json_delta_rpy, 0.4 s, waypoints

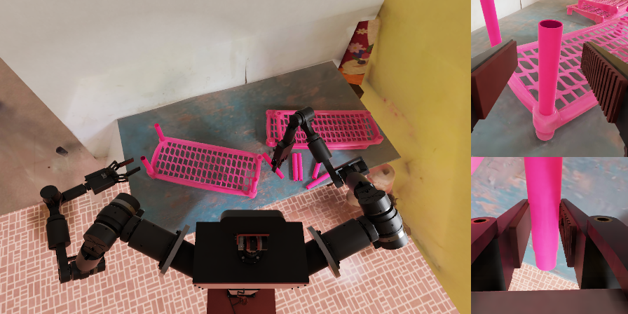R 436 -177 102, -16 11 -98, 63 -75 -19, 22. L 403 535 212, 62 -74 -26, -76 -64 2, 55. Camera -196 45 1408, 47 0 -88, 0 -100 0

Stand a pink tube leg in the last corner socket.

{"right": {"position": {"x": 25.7, "y": 26.8, "z": 30.5}, "rotation": {"roll": 24.8, "pitch": -12.2, "yaw": 8.4}, "grip": 0.20}, "left": {"position": {"x": 53.0, "y": -53.3, "z": 74.7}, "rotation": {"roll": 12.5, "pitch": 8.0, "yaw": -3.8}}}
